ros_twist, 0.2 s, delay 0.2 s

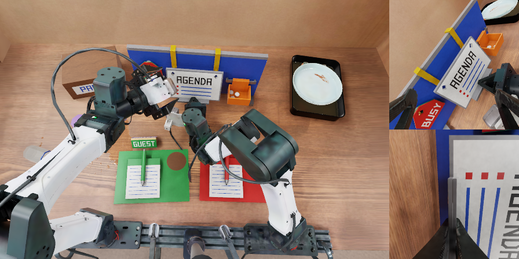R 428 6 70, 96 9 -25, 26 -3 97, 7. L 374 81 234, 70 -62 -35, -69 -48 -54, 94. Camera -47 1 799, 45 0 -89, 1 -100 1

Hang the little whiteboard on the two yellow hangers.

right_twist: {linear: {x: 0.016, y: 0.000, z: -0.003}, angular: {x: 0.00, y: 0.00, z: 0.00}}
right_gripper: {position: 0.000}
left_twist: {linear: {x: 0.000, y: 0.000, z: 0.000}, angular: {x: 0.00, y: 0.00, z: 0.00}}
left_gripper: {position: 0.095}
